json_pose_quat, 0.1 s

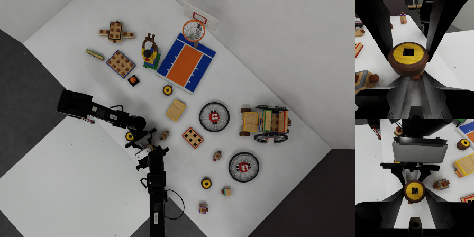R 130 -104 68, 16 56 -81, 97 -23 4, 51. L 122 -93 11, -22 -85 -49, -97 24 1, 31. Camera 244 -179 1233, 8 7 -99, 71 -70 0
{"right": {"position": [0.130, -0.104, 0.068], "rotation": [0.176, -0.743, -0.596, -0.250], "gripper": 0.051}, "left": {"position": [0.122, -0.093, 0.011], "rotation": [0.403, 0.533, -0.677, 0.308], "gripper": 0.031}}

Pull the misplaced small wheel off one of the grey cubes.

{"right": {"position": [0.122, -0.119, 0.054], "rotation": [0.157, -0.758, -0.595, -0.214], "gripper": 0.009}, "left": {"position": [0.115, -0.079, -0.014], "rotation": [0.386, 0.569, -0.676, 0.265], "gripper": 0.000}}
